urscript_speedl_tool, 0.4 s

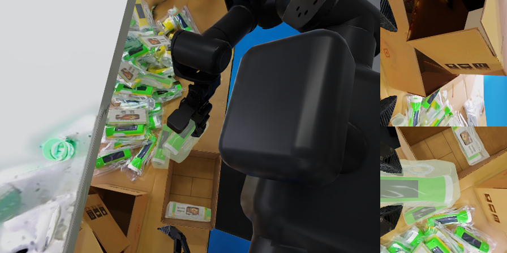R -13 825 183, -21 94 -27, -79 0 61, 47. L -130 806 -167, -72 58 39, 46 -2 89, 95. Camera 1065, 0 97 23, 100 0 0

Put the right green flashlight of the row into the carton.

speedl(in_tool([0.103, -0.101, 0.038, 0.17, -0.01, -0.44]), a=5) # right
rq_move(186) # right
speedl(in_tool([0.000, 0.000, 0.000, 0.00, 0.00, 0.00]), a=5) # left
rq_move(0) # left
